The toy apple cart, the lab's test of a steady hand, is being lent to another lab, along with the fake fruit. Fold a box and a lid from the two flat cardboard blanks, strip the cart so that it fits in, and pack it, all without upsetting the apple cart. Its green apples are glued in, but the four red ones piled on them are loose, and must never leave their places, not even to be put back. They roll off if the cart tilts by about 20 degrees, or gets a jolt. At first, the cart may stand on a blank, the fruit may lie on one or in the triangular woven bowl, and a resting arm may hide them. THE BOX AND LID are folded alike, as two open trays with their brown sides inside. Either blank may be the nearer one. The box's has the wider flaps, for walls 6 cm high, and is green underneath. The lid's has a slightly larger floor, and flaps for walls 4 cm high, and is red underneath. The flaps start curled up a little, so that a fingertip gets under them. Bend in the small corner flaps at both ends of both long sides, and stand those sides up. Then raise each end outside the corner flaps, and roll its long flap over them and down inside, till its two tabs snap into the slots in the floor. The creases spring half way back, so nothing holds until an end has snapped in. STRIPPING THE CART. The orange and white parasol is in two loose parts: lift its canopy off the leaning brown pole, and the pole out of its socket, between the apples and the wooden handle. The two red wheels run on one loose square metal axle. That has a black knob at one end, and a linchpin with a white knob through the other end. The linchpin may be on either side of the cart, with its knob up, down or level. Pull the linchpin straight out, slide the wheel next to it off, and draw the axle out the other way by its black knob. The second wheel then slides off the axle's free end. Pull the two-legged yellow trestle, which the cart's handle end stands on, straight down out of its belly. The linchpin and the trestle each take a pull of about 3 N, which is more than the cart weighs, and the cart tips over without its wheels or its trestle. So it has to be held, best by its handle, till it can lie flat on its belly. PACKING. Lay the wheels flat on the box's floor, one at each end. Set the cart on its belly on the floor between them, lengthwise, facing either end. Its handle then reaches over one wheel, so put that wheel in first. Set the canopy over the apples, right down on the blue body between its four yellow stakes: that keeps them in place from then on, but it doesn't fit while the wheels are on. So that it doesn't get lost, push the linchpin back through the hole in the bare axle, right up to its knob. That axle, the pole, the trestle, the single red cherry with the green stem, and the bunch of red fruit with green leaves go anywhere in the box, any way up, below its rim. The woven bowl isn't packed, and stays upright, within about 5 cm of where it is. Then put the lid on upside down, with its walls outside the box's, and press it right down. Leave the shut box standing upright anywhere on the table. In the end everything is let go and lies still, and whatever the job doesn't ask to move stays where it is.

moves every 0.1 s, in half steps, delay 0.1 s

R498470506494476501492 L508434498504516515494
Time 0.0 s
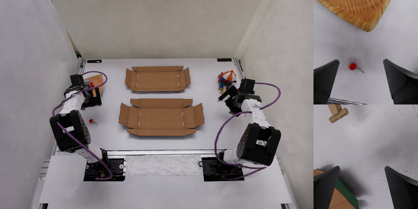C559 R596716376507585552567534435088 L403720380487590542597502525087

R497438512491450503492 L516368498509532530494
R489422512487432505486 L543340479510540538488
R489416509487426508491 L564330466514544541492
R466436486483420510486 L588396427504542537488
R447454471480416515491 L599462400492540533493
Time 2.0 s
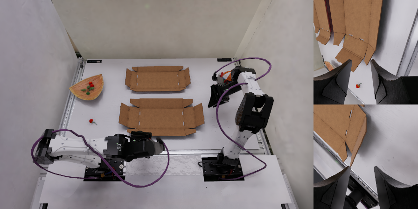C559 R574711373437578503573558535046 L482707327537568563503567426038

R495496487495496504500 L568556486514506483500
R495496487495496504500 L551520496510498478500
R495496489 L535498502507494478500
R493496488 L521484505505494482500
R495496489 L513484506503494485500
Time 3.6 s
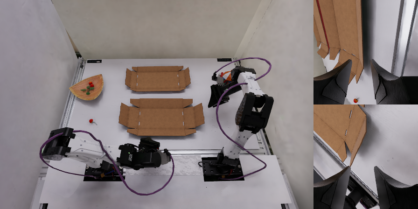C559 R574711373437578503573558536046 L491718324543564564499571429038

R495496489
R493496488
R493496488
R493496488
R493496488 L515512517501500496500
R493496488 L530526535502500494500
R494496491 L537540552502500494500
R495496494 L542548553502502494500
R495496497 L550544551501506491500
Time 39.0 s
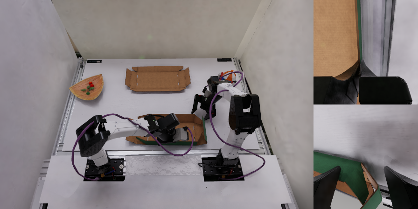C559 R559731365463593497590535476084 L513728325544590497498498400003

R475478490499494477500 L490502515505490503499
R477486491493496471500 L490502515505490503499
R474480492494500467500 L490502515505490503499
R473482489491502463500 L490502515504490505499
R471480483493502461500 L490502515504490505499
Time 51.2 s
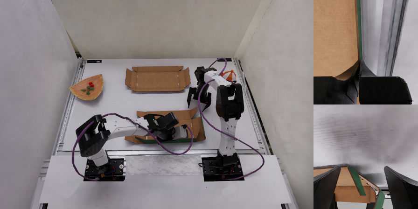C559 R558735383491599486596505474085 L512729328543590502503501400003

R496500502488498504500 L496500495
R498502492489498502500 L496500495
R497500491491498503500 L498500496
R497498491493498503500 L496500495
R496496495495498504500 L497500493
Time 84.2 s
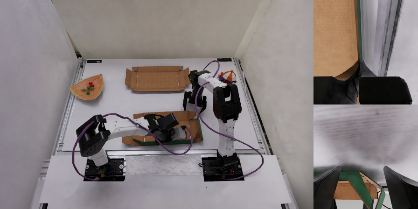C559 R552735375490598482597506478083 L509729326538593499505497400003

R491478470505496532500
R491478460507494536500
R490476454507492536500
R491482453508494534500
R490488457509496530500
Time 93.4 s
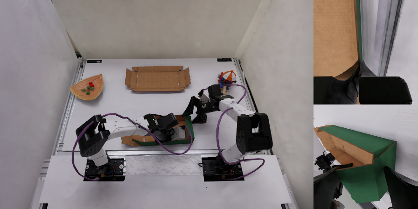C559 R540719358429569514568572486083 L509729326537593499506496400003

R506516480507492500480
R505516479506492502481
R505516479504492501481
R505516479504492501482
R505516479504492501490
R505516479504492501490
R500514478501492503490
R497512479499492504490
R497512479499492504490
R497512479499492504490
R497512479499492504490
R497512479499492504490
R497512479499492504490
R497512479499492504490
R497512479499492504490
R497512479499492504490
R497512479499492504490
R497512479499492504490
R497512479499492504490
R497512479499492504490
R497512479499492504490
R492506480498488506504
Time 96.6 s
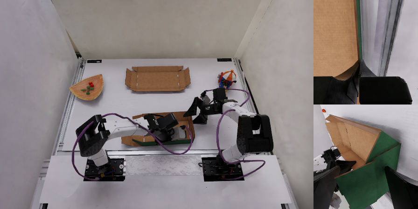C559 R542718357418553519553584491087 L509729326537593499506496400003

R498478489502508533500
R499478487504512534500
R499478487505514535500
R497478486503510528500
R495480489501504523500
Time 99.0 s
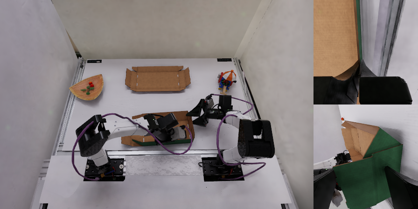C559 R543717357413541528540591491087 L508729326537593499507497400003

R548476518496478488500
R562482506499476480500
R571500481499476470500 L491502492
R583506474497476462500 L488502489494500505499
R593510474499476456500 L486504488494498505499
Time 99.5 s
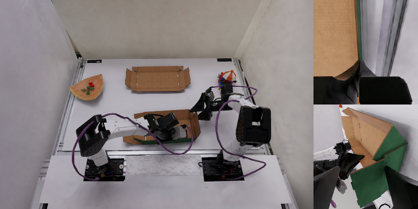C559 R549711361411545512545589496087 L511729328540592502505500400003

R596514466499476448500 L487504487494498505499
R592516464498474446500 L486504488494498505499
R576522467497480454500 L486504488494498505499
R571518471499484456494 L486504488494498505499
R570516475502488458494 L486504488494498505499
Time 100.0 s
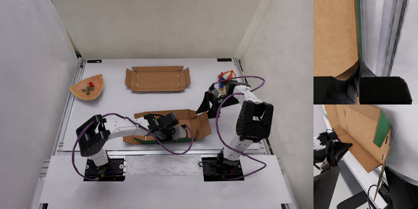C559 R558710357420559501559580503085 L511729328540592502505500400003

R570512482504490459500 L486504488494498505499
R568506488507492461500 L485504490494498505499
R564504491508494464500 L486504488494498505499
R556504492509496470500 L486504488494498505499
R552504494509498472500 L486504488494498505499
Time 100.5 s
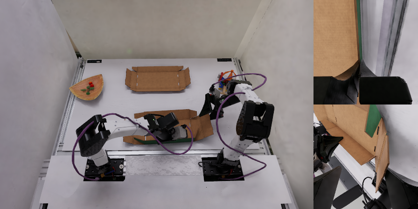C559 R562711355426567496567574507081 L511729328540592502505500400003

R548502497509500477500 L485504490494498505499
R547502498509500477500 L485504490494498505499
R541506496505502479500 L486504488494498505499
R538512494502502479500 L486504488494498505499
R534516492498502482500 L485504487494498505499
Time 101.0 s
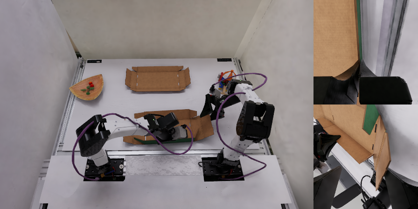C559 R563711355427568496568573507081 L511729328540592502505500400003

R534516492498502482500 L486504488494498505499
R534516492498502482500 L486504488494498505499
R534516492498502482500 L486504488494498505499
R534516492498502482500 L485504490494498505499
R534514492500502483500 L485504490494498505499
R529512493498502484500 L485504490494498505499
R519508494500500490500 L486504488494498505499
R512506493500498493500 L486504488494498505499
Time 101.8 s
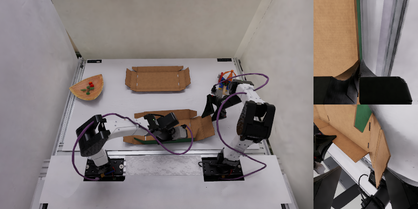C559 R566712354430572496571570506081 L511729328540592502505500400003

R512504493500498493500 L486504488494498505499
R512504493500500493500 L486504488494498505499
R509504494500498493500 L486504488494498505499
R509504494500500493500 L486504488494498505499
R509504494500500493500 L485504490494498505499
R509504494500500493500 L485504490494498505499
R509504494502498494500 L485504490494498505499
R509504494502498494500 L486504488494498505499
R509502494 L486504488494498505499
R508502496 L490502490495498504499
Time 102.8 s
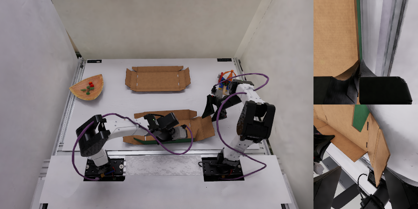C559 R566713354431572495572569506081 L510729327539592501505499400003

R506502495 L490502493
R506500495 L492502494
R506502495 L492502494
R506500495 L492502494
R506500495 L492502494
R506500495 L493500496
R506502495 L493500496
R506500495 L493500496
R505500496 L493500496
R505502496 L493500496
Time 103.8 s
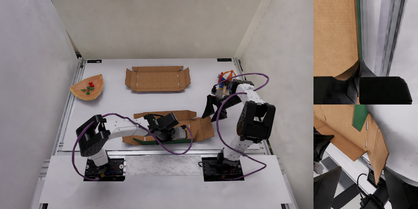C559 R566713354432573495573568506081 L510729327539592501505499400003

R505502496 L493500496
R505502496 L493500496
R505502496 L493500496
R505502496 L495500497
R505502496 L495500497
L496500499
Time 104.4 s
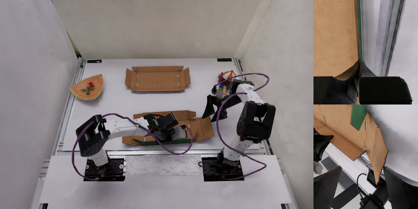C559 R567713354432573496573568506081 L510729326539592500506497400003

L496500499
L496500499
L496500499
L496500499
L494500501
L496500499
L496500499
hold
L496500502
R519506508498502511487 L496500502
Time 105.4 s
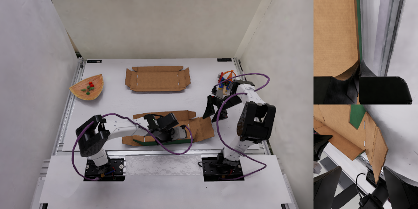C559 R567713354433574496573568507081 L510729326539592500507497400003

R538514516497502522487 L496500502
R543532522499504526478
R535546531501502530486 L496500502
R491540523507498522480
R457532514509496516489
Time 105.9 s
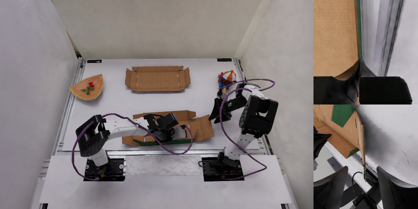C559 R574719354426567495567575502053 L509729326539592500507497400003

R446526512509498508493
R446526509507500507500
R463512516508502488484
R479504520509504472484
R484496520509504455473
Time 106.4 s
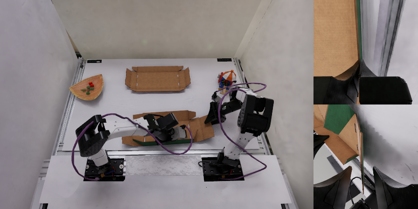C559 R568724353426567494567575504036 L509729326539592500507497400003

R489496517505504446484
R489498517504506440482
R491500520504508440492
R490500525507510440495
R491496530510512439500
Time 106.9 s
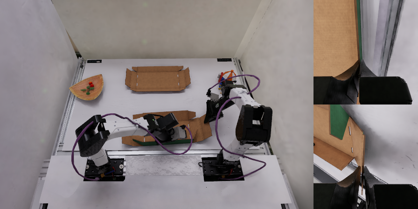C559 R565721353453588496588547510007 L509729326539592500506497400003

R491494528510514439500
R493490524510514439500
R491496528508512438500
R492504526506512438500
R490504525506512438500
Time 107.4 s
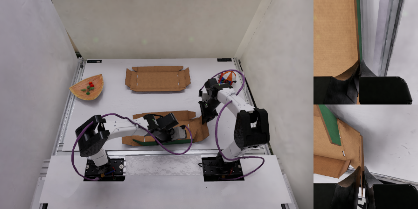C559 R562721352487599497598514511007 L509729326539592500506497400003

R490506525507512437500
R490506522509512436500
R490502522511510437500
R488502521514510437500
R490502522512510436500
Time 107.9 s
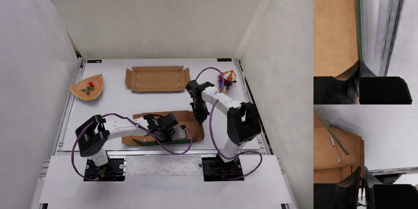C559 R560723353518598498598483511007 L509729326539592500506497400003

R489504519514510437500
R489504519514508440500
R492502519515508452500
R490502518514506454500
R489504517515506452500
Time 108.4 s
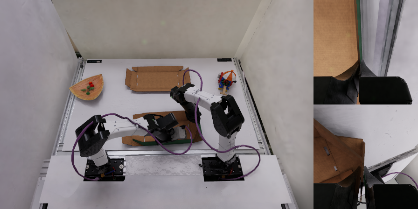C559 R558724353550586499586450510007 L509729326539592500506497400003

R489504517514504459500
R490502515513500470500
R493500514514502483500
R490498515513502492500
R492498516512500493500
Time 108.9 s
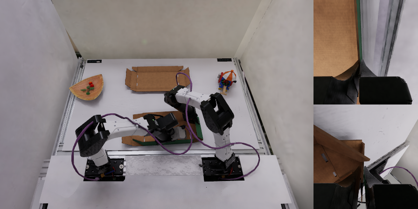C559 R557725353563578500578437507007 L509729326539592500506497400003

R491496513511500495500
R492496512508500498500
R492496512508500498500
R492496512508500498500
R489496512508498498500
R489496512508498498500
R490496510508498498500
R492496512508500498500
R492496512508500498500
R492496512508500498500
R492496512508500498500
R492496512508500498500
R492496512508498498500
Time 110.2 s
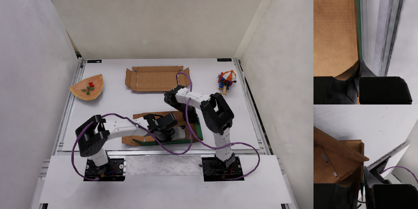C559 R557725353563578500578437506007 L509729326539592500506497400003

R493498510507498497500
R496500507
R498502506
R498502506
R499502504
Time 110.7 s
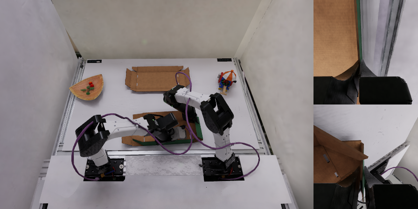C559 R556724354563577502577437504007 L509729326538592500506497400003

R498502503
R498502503
R498504503
R498504503
R498504503
R498504503
R498504503
R496496507502498516511
R493490510504498534511
R492476509502498550518
R493462503502496562511
R491436499498496557512
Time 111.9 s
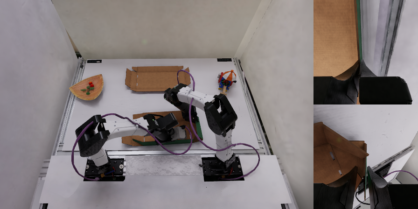C559 R554720356550586507586450503026 L509729326538592500506497400003

R483422493495494547505
R485434504487498537500
R492446519480504530500
R506462538477512530509
R511480548474516531509
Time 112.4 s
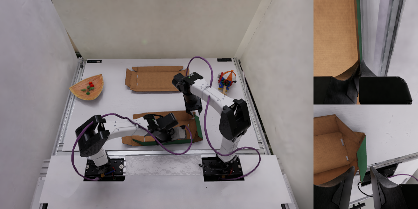C559 R552706362529596507596471499033 L509729326538592500506497400003

R505500554474516535519
R498508557474514538513
R491510559477514540522
R489512563479516541514
R482532558482518544522
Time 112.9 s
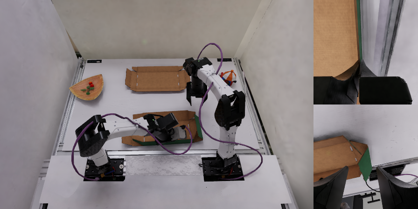C559 R553706375513599496598487489060 L509729326538592500506497400003

R480546551485518543513
R481542531488514535509
R478546519493508529508
R478546511497506522507
R481550506498504518505
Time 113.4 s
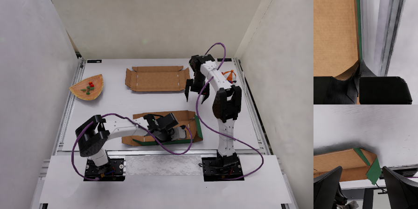C559 R552713382496599488598501479083 L509729326538592500506497400003

R487554498494504515500
R490540500497504512500
R488536504498504511500
R489534502498502511500
R488536499496502509500
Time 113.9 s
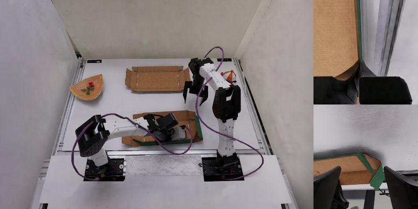C559 R551718382494599487598503478083 L509729326538592500506497400003

R488540497496500509500
R488534497496500509500
R488528497496500509500
R489524498496500509500
R491522496494500508500
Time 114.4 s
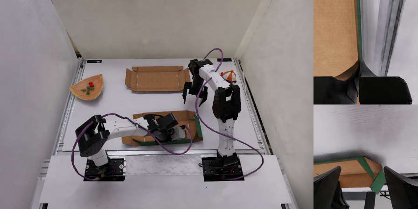C559 R550721382494599487597503478083 L509729326538592500506497400003

R490520493494500508500
R495520489492500504500
R500520486492500502500
R501520484490500500500
R500520486492500502500
R499520487492500502500
R502520487492500502500
R501520488491500503500
R502520487491500503500
R499520487491500503500
R499518487492498504500
R499516487492498504500
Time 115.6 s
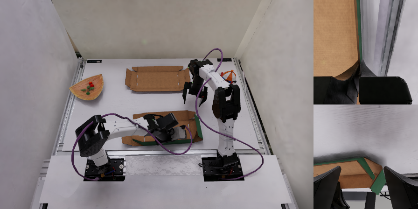C559 R551721382494599487597503477083 L509729326538592500506497400003

R499516487492498504500
R499516487493498503500
R499516487492498504500
R499518487492498504500
R499516487492500504500
R499516487492498504500
R499516487492498504500
R499516487492498504500
R497516486492498504500
R499516487492498504500
R499516487493498503500
R498514489493498503500
R496514488493498503500
R498514489495498504500
R500514490495500504500
R500514490495500504500
R497512493495498504500
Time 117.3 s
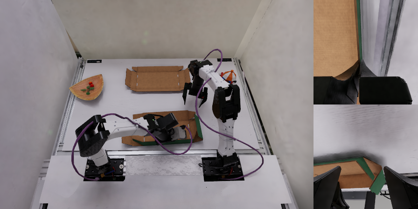C559 R551722381495599486597502477083 L509729326538592500506497400003

R496510495497498505500
R496510495497498505500
R496510495497498505500
R496510495
R496510495497498505500
R496510495
R496510495
R497506498
R497504501
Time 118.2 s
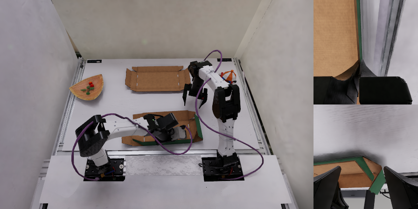C559 R551723380494598484598502478083 L509729326538592500506497400003

R498502503
hold
R496522507
R492544509505500503500
R491562506
R492570502
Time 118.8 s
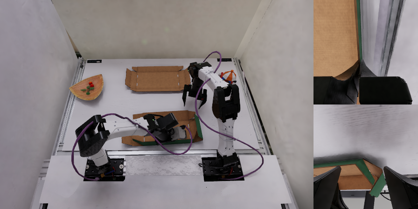C559 R551728379493598483598503478083 L509729326538592500506497400003

R492556509506500502500
R492544512508502503500
R492508502509500511500
R492478487510498521500
R495462479510496531500
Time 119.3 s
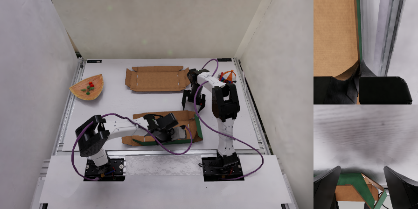C559 R550737376492598481597504478083 L509729326538592500506497400003

R494442481516494540500
R500500500500500500500
R500500500500500500500
R500510514497500491500
R503504507497502493500
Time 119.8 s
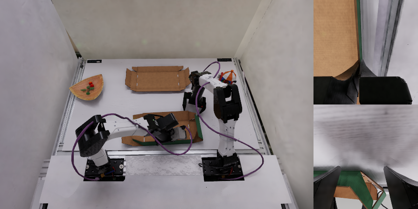C559 R550737375487597480597508479083 L509729326538592500505497400003

R499506512499502494500
R499506512500502493500
R500506514
R501504513
R501504513 L500500500
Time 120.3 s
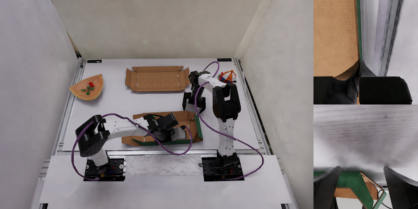C559 R550737375488597479597508478083 L509729326538592500505497400003

R501504513
R501504513
R501504513
R501504513
R501504513
R499504512
R500504510
R500502510
R500502510
